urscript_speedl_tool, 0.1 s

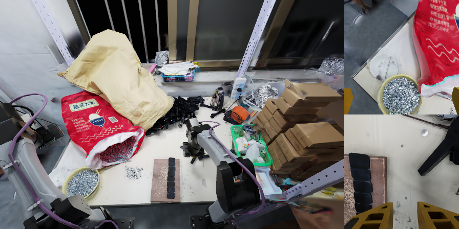R 88 714 384, -14 98 10, 99 14 4, 19. L -502 472 313, -42 79 45, 72 0 69, 93. Camera 827, -1 72 69, 100 1 0

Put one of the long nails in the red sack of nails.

speedl(in_tool([0.029, 0.124, 0.009, -0.17, -0.03, 0.29]), a=5) # right
rq_move(201) # right
speedl(in_tool([0.000, 0.000, 0.000, 0.00, 0.00, 0.00]), a=5) # left
rq_move(0) # left
